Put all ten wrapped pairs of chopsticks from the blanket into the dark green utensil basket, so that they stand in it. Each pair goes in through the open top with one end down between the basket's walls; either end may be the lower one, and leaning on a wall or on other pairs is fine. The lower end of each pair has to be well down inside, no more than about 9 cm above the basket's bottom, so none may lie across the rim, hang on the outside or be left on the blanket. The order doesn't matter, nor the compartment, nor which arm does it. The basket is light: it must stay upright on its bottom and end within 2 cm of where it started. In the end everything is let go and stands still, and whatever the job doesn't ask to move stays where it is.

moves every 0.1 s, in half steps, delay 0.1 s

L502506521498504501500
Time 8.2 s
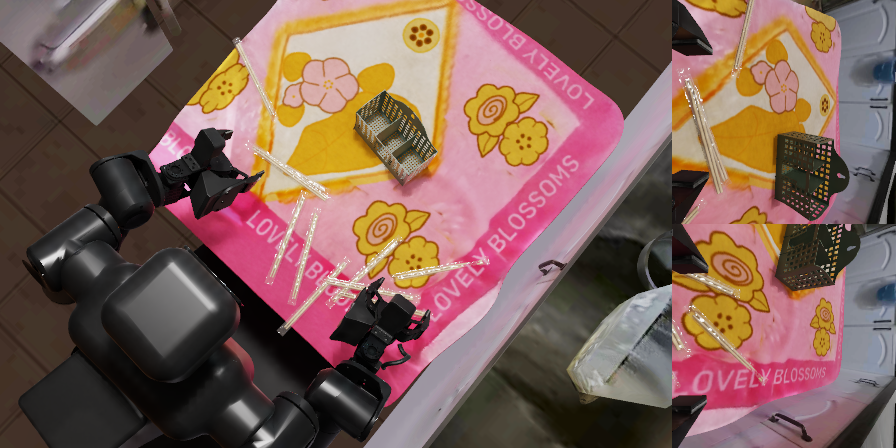C580 R532838269549559564580499440105e461831178 L452837346567558548559498420105e360832281

L505514543497506504500
L503520566497516511500
L507524569492528515500e484474640
L502514555497516511500e482474602
L501512545495516512484
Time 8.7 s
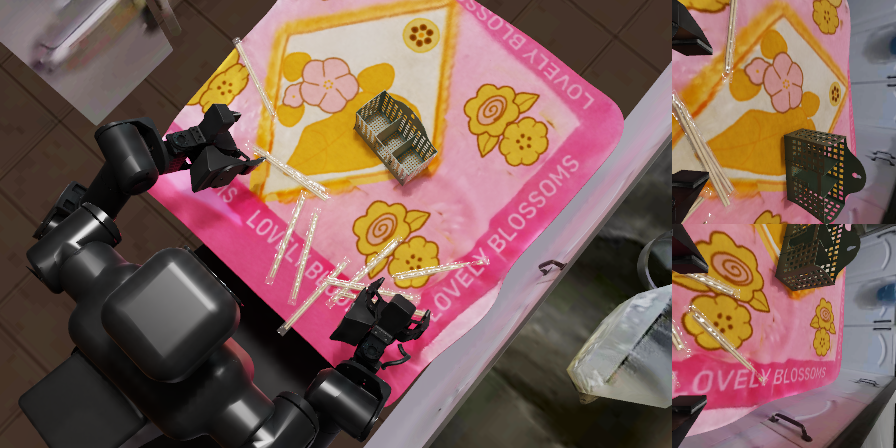C580 R532838269549559564580499440105e461831178 L453841356568564535547498412105e359829300

L506516533492528515484
L503514544494530519470
L505514536494532519479
L505514531495532521473e477402610
L503514528498532522482e484396601
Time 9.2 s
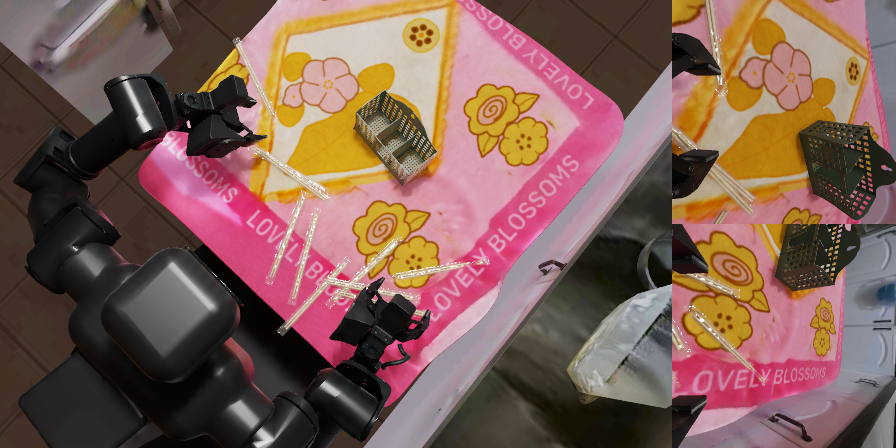C580 R532838269549559564580499440105e461831178 L455844365565575514524498403072e355815324

L501514527499530523476
L502514521499532523484
L503512519500532521482
L500512518502532521489
L501512515504532520493
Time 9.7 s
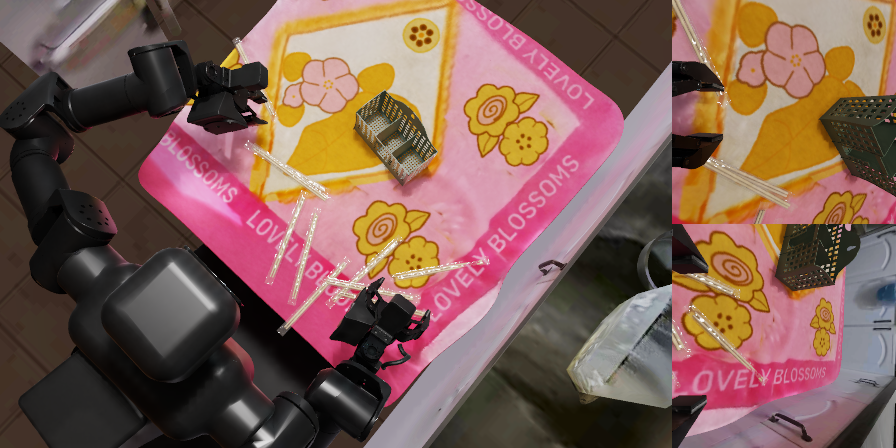C580 R532838269549559564580499440105e461831178 L455846370551586496495498400041e356794343

L501510515505532522500
L500510513505532522500
L503510514507532521500
L503510510508532519500
L503510510508532519500
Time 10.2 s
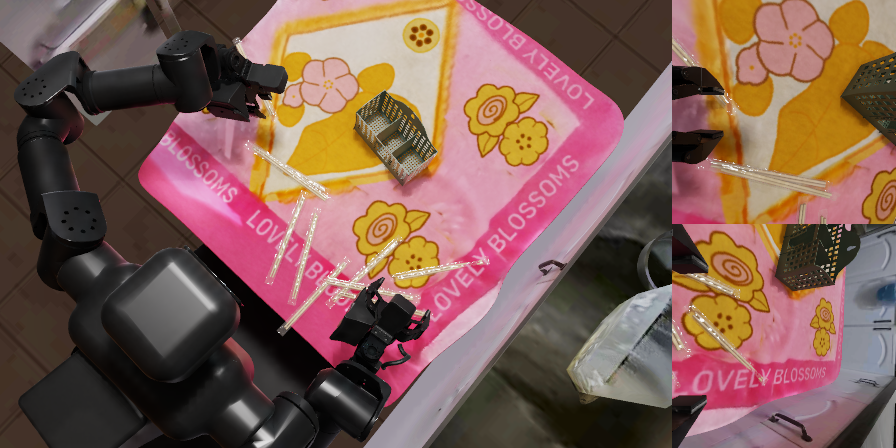C580 R532838269549559564580499440105e461831178 L455848374532594488467500406037e365786351

L501510511510532519500
L501510511510532519500
L500508509512532519500
L500508509512532519500
L501510506513532516500
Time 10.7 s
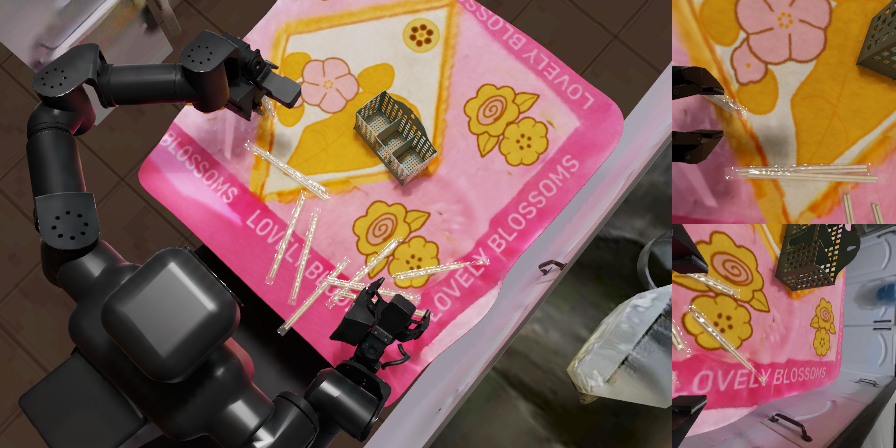C580 R532838269549559564580499440105e461831178 L456850376513599491441500419037e373783353

L501510506515532515500
L501508506515532515500
L503508505515534515500
L501510506516532514500
L500510504518532513500
